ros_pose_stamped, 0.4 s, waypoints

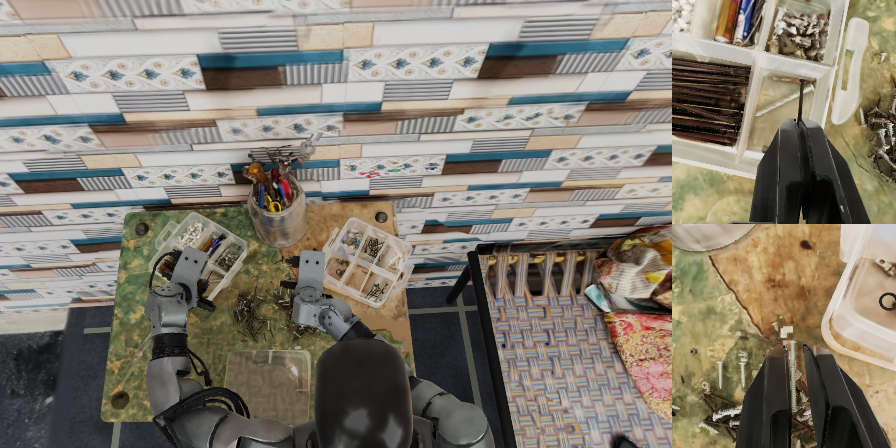R 353 90 46, 62 4 -78, -11 -99 -14, 8. L 349 304 58, 52 -24 -82, -39 -92 2, 0. Camera -38 52 1095, 45 -2 -89, -3 -100 1
right_pose: {position: {x: 0.3529, y: 0.0902, z: 0.0459}, orientation: {x: -0.941, y: 0.072, z: -0.326, w: 0.047}}
right_gripper: {position: 0.0083}
left_pose: {position: {x: 0.3488, y: 0.3043, z: 0.0575}, orientation: {x: 0.936, y: -0.185, z: 0.292, w: 0.071}}
left_gripper: {position: 0.0001}

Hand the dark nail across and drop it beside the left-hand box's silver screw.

right_pose: {position: {x: 0.3522, y: 0.0909, z: 0.0455}, orientation: {x: -0.941, y: 0.071, z: -0.327, w: 0.046}}
right_gripper: {position: 0.0090}
left_pose: {position: {x: 0.3491, y: 0.3143, z: 0.0535}, orientation: {x: 0.936, y: -0.176, z: 0.299, w: 0.065}}
left_gripper: {position: 0.0000}
